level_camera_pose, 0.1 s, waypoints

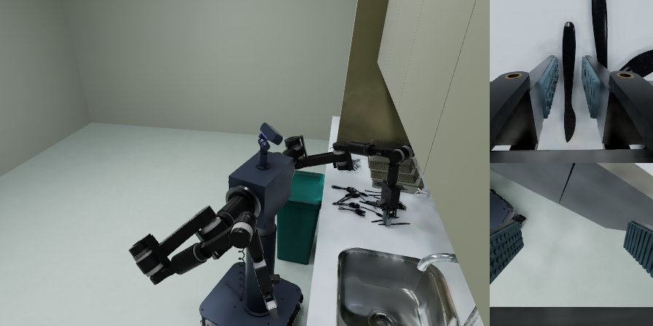R 90 942 727, 24 96 -12, 16 -16 -97, 84. L 681 986 1241, 9 100 -2, -6 3 100, 22. Base. Head 47 35. Camera 1005, 0 47 88, 100 0 0
R523736432524596488516484403084 L670747560509600498494503600022 B500500500 E500500

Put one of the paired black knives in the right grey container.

R522736432524596488516484403084 L670747561509600498494502600010 E499499
